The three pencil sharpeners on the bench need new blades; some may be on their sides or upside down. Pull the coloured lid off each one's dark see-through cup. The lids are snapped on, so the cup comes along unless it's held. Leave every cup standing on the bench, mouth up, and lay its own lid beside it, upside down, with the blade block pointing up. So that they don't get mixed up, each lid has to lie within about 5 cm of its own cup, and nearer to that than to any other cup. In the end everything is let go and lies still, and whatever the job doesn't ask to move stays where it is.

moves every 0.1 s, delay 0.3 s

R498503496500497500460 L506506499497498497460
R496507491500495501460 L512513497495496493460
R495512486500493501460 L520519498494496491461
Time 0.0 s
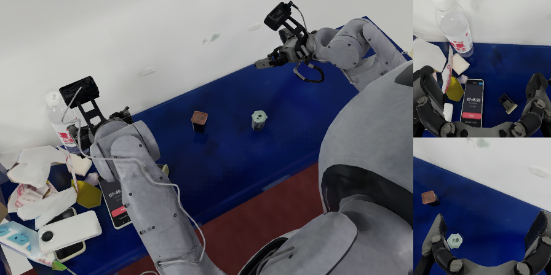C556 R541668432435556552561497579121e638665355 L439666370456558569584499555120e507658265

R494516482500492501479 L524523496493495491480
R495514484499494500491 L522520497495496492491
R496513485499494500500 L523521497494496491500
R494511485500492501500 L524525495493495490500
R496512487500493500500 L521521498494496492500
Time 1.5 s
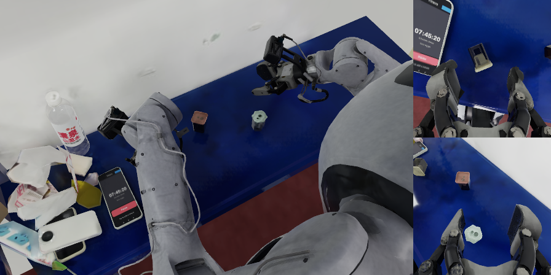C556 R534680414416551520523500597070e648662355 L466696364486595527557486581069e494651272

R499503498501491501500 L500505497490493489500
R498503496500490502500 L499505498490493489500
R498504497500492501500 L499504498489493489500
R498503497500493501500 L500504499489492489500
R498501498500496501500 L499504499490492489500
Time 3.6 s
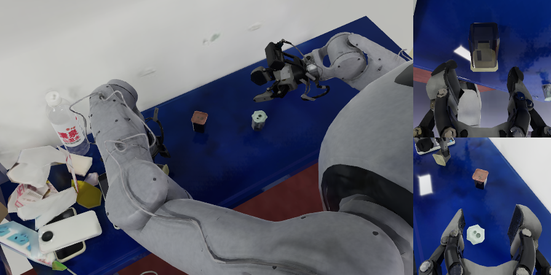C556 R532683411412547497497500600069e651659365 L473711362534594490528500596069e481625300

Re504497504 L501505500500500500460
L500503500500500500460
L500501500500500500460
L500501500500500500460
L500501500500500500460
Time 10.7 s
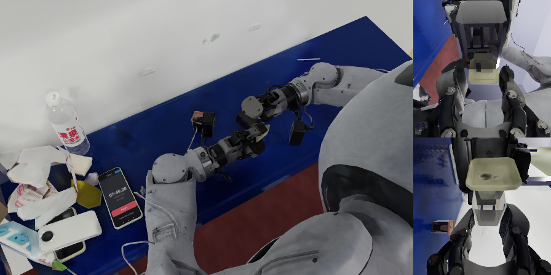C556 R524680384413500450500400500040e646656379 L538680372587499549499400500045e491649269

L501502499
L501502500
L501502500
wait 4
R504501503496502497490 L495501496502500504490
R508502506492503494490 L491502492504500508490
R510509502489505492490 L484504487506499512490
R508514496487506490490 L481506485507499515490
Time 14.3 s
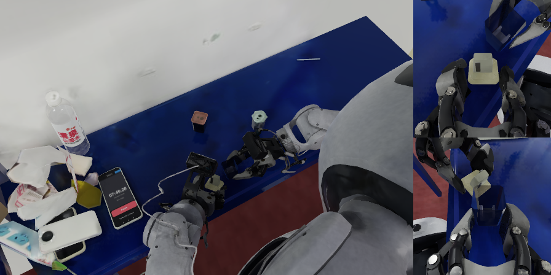C556 R517711361414541470466498594040e641665349 L507712352535557575592495461045e490640234

R499507498 L501505502
R499504499500500500523 L500502502500500500518
R501502501500501500523 L500500502501500500518
R501501501500501500520 L499500501501500500515
R501502500500500499505
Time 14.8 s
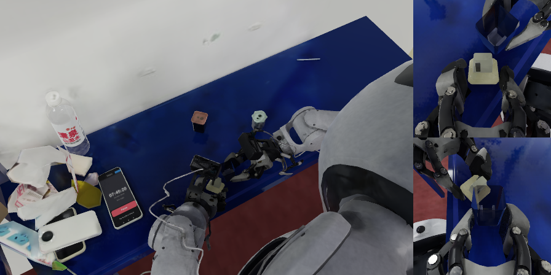C556 R515713360414542470467501594041e640665351 L508715352534557575592497461046e491641235

R501502500
hold
hold
hold
hold
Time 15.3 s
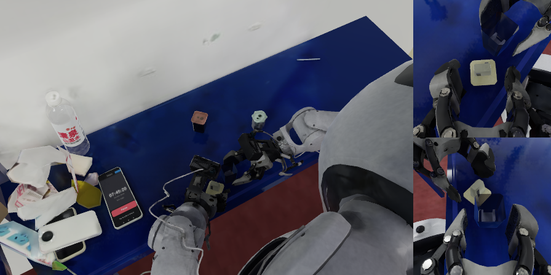C556 R515713360414542470468501595061e641665351 L508715352533556576592497461061e491641234

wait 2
R506496502500500500507 L498495496500500500507
R511493504500500500507 L496490492500500500507
R521486508 L493479486
R527479509e530488512 L492471482
R522477508e527488514 L491472493
R515480504 L491477504
R510482502 L491481520502499500500
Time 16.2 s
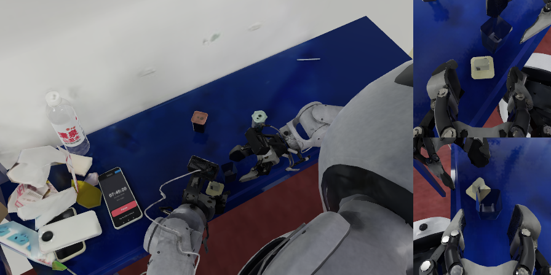C556 R521708362414542470468502595068e645664352 L506709349534556575592497461068e489638232

R508485503 L489485530
R506492502e509494510 L493490523
R505493501e509494512 L492492525502499500500
R505492501 L491495531502499499500
R503493501 L494494525
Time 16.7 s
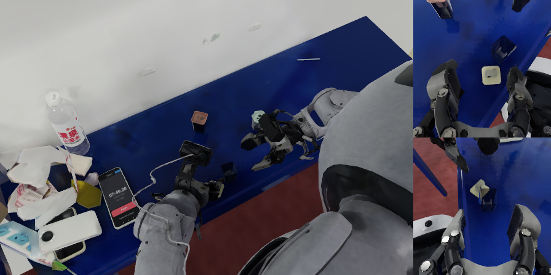C556 R527699364414542470468502595068e653660355 L502700355533555576592497462068e486636233

R503495501 L494496524502499500500
R504494501 L493498530502499499500
R503495501e506495507 L495498524
R503497501e506495508 L494498523
R503496500 L494500527501499500500
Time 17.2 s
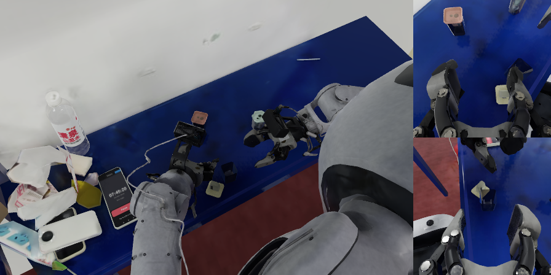C556 R528695365414542470468502595068e656658358 L499697368533553578593498463068e487641242

R503493501 L494498529502498499500e506511525
R503494502 L494500525502498499500
R503496501 L494500521
R503495501 L494500519502499499500
R504495501 L496500516503499499500
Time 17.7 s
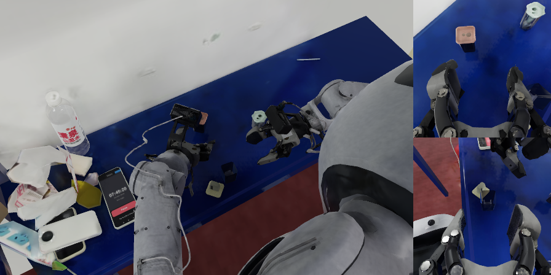C556 R530693365414542470467502595068e658656360 L497697381532550580593497464068e488646254

R504495502 L497502513
R503498501 L498502510502499499500
L498501509
L498502507501498500500
L498501508502498500500
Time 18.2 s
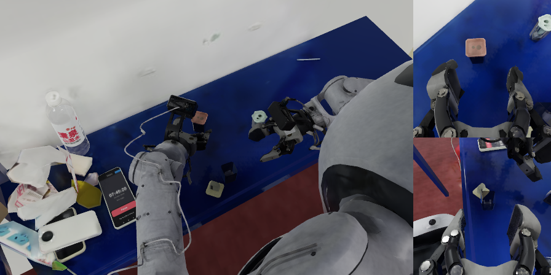C556 R531690366414542470468502595068e660655361 L495697389531547583594497466068e489648261

L499501507502499499500
L498502505502499499500
Re501498505 L498502505
Re501498505 L499503505502499499500
L499503505
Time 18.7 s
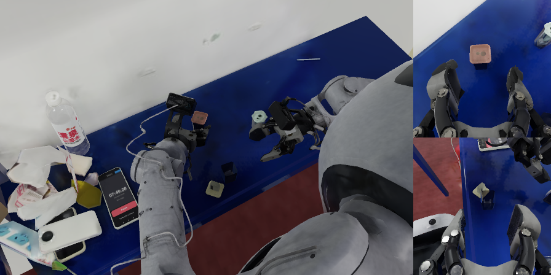C556 R531690366414542470468502595068e660655361 L494698393530544585595498468068e490649265

L499505504501499499500
L499502502
hold
hold
hold
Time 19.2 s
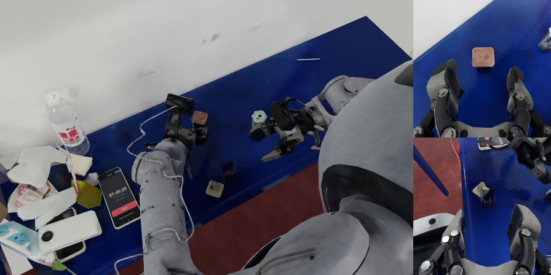C556 R532690366415543470468502595068e660655362 L494700395529541586595497469068e491650267

hold
L501507504
L502514509
L505522513
L505525515
L505524513499499500500
L504520511
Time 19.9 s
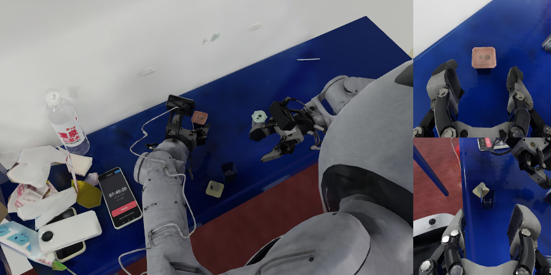C556 R531690366415542470468502595068e660655362 L494703398529541587595497469068e493650270

L503514508
L502510506
L500505503500500500460
L500501501500500500460
L500500500500500500460
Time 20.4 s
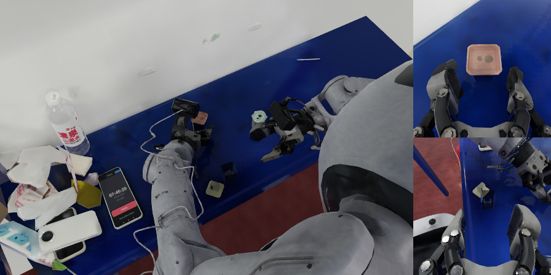C556 R531690366415542470468502595068e660655362 L496713403528541587595497470068e496651280

L500500500500500500460
L500500500500500500460
L500500500500500500460
R500499501504499503500 L502493498498501496490
R500497502507497506500 L503485497495502493490
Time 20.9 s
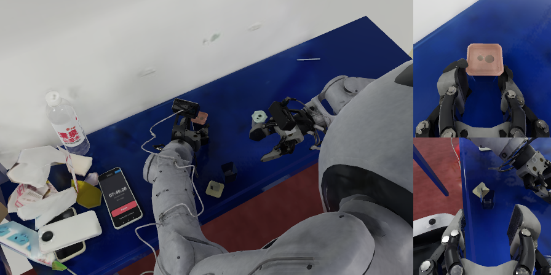C556 R531690366415542470468502595068e661654362 L496714404528541587595497470042e497651281

R504498504510496507500 L507475493494502490490
R505498506512496507500 L513470488495503488490
R505500505508497505500 L512476489497503491490
R504500506508497505500 L513480487496502492490
R505500508510497506500 L518479483495502490490
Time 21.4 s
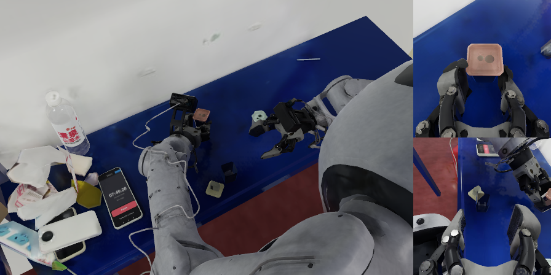C556 R531688367412537471464487593068e662653363 L499707401536544582593483468042e495650278

R505499507509497506500 L518479483495502491490
R505500508509496506500 L519480482495502490490
R505499509511496507500 L522480481494503489490
R504500508509497505500 L517486484495503491490
R505499508510496506500 L517486485495502490490
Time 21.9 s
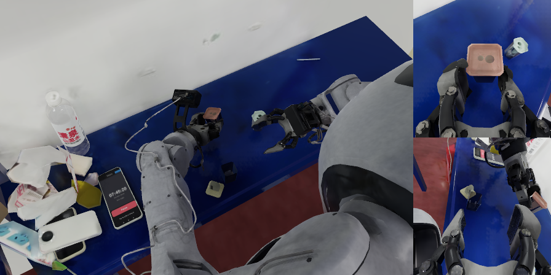C556 R533686371409531471462468587068e665650366 L508696394547544577587464467042e494651270

R505498511514496509500 L519486482493503487490e504503491
R506499512515495510500 L520487483492504486490
R506498511514495510500 L517488487492503485490
R505498512514495509500 L515489489492503485490
R505499512514495509500 L512492490492503486490
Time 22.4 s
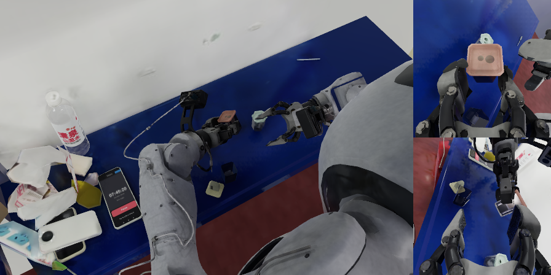C556 R535684376407523471463444574068e666647371 L519689384561541568575442468042e494651265

R504498513514495510500 L509494493492503486490
R504499512514495509500 L509494494492503485490
R503499511515495509500 L507496495492503485490
R502499509515495510500 L507497496492504486490
R502499508514495510500 L506497497491504486490
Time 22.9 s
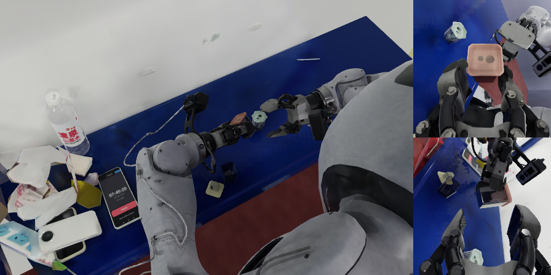C556 R538682381407513466470421553068e666645375 L526684379575532558554420475042e494652266

R501499507514495510500 L505497498491503485490
R500499507514496510500 L504498498492503485490
R499499506514496510500 L505499498492503485490
R497499505514495509500 L505499499491503485490
R496499504514495510500 L505498499491503486490e496494515
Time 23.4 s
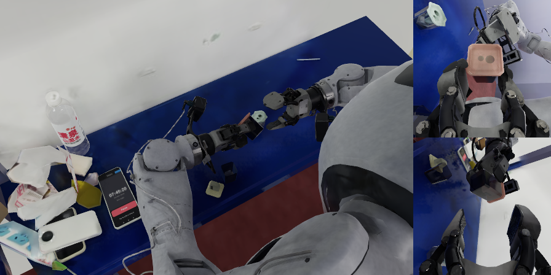C556 R539681385409505460483405527068e662646378 L530682376585517549528405485042e495652272

R494499502511496509500 L505498500493503488490e493493513
R494500500509497506500 L505502499494503491490
R496500500505498503500 L503502500496502495490
hold
hold
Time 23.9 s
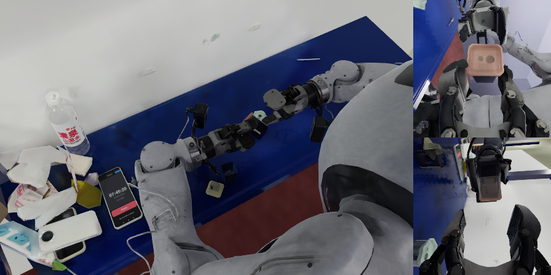C556 R537680387412500453498400503068e657649380 L533680375590501543502400498042e495650278

hold
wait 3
R491500494
R482500489
R480498489
R483498491 Le491494499
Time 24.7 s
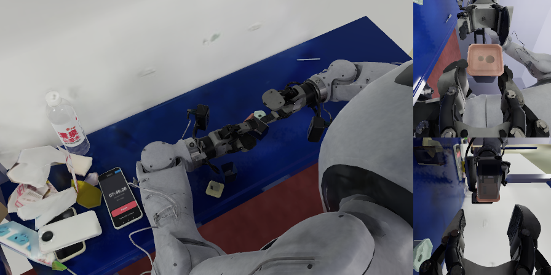C556 R536680387412500452500400500068e656650380 L533680375591500541500400500042e496650280

R488499494500500501492 Le489493499
R492499495500499501492 L499503498
R496500499500500500460
R498499500500500500460
R499500500500500500460
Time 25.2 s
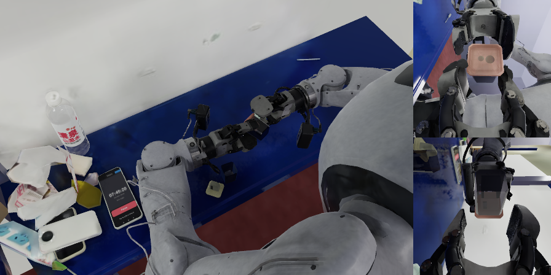C556 R529680382413500452500400500064e651653379 L533681375591500541500400501042e494649280

R500500501500500500460
R500500501500500500460
R500500500500500500460
L501499500501500500514
L501499500501500500514
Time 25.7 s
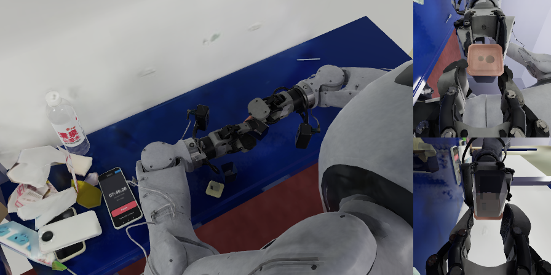C556 R528680382413500451501400500043e650653379 L533681375591500542500400501042e493649280

L500500500500500500512
hold
hold
hold
hold
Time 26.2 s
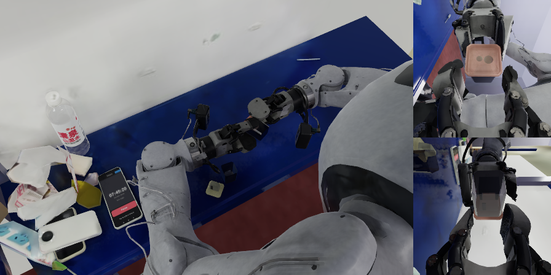C556 R528680382413499451501400500043e651653379 L533680375591500541500400500054e493649279

R500500501500504500490 L505500499500496500500
R501500501500508500490 L510500498500492500500
R503501499500507500490 L512501495500494500500
R503501499500505500490 L509500495500495500500e497500482
L504499498500497500460e495498490
L503501496500500500460
L501499499500500500460
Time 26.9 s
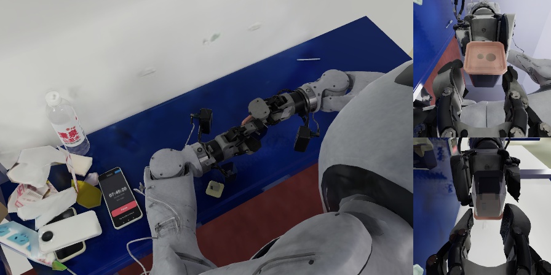C556 R528680382409499459501400500043e653653377 L536680375587500550500400500054e494650273

L501499499500500500461
L501499499501501500461
L501500499501501500461
R500500501 L501500499
R499499502 L502499498
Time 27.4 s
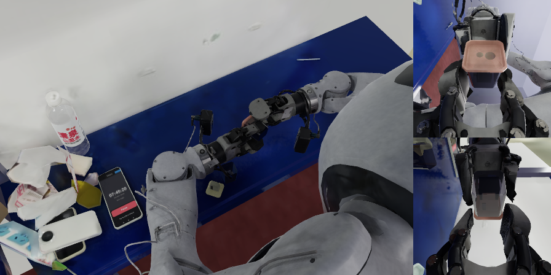C556 R528680382408499460501400500043e654653376 L537680375586500551500400500040e492650271

R497499504 L503499497
R496500505 L505500495
R494500507 L506500494
R494500505 L505501494
R496500502 L503500497
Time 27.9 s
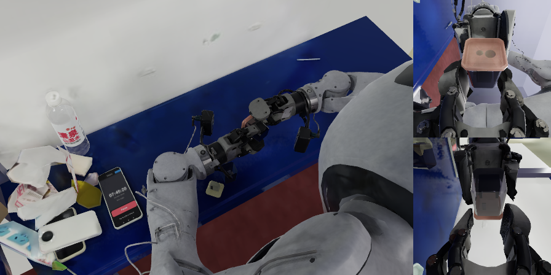C556 R528680383408499460501400500043e654653376 L538680374586500551500400500040e492650270

R497500501 L503500497
R496500501 L503500497
R497499500 L501502497
R498499499 L500502499
R499499498
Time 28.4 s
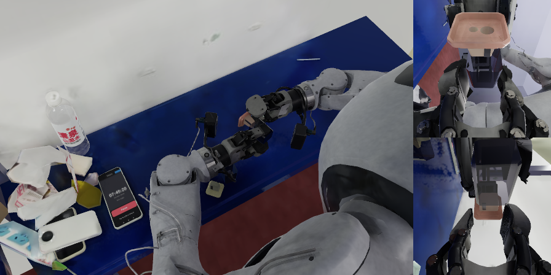C556 R526680385408500461500400499043e652654377 L540680372586500550500400499040e493650268

R499499498
R499499498
R499499498
hold
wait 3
R503500504496502497490 L494499496502499504490
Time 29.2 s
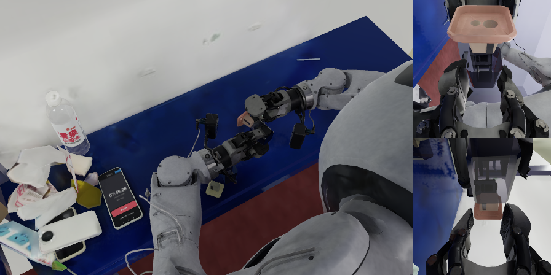C556 R526680385408500461501400500043e652654377 L540680371586500550500400500040e492650267

R506499508493503493490 L489499492504499508490
R509503513490505490490 L479500490506498511490
R509505517488507489490 L473501490508498514490
R502512514487507488490 L470504493509498515490
R494516510487507488490 L470505497509498515490
R489516505487507489490 L470506500508497514490
R487515503488506489490 L470508502508497514490
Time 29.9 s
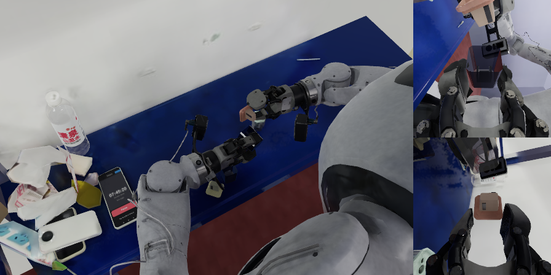C556 R528681391406507468486403518043e655651378 L531682367584511553519402490040e488647261

R486515501487506489490 L471510504509498515490
R485514500487507489490 L470511505509498515490
R485515499487507489490 L471512506508497515490
R485514498487507489490 L472513507508497515490
R485514499487507489490 L474514509509498514490e505504504
